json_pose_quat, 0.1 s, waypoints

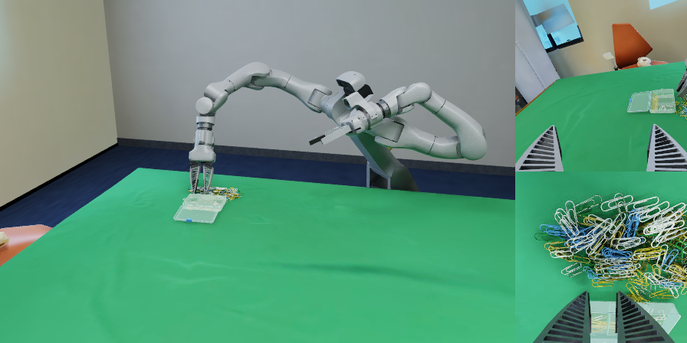R 626 -45 30, 22 42 -88, -88 47 1, 34. L 289 282 289, 93 -1 -36, -13 -94 -31, 119. Camera 1015 1689 754, -32 -88 -34, -94 34 0
{"right": {"position": [0.626, -0.045, 0.030], "rotation": [0.208, -0.497, 0.833, 0.128], "gripper": 0.034}, "left": {"position": [0.289, 0.282, 0.289], "rotation": [0.092, -0.812, 0.143, -0.558], "gripper": 0.119}}

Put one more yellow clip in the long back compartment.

{"right": {"position": [0.627, -0.048, 0.028], "rotation": [0.206, -0.499, 0.832, 0.125], "gripper": 0.036}}
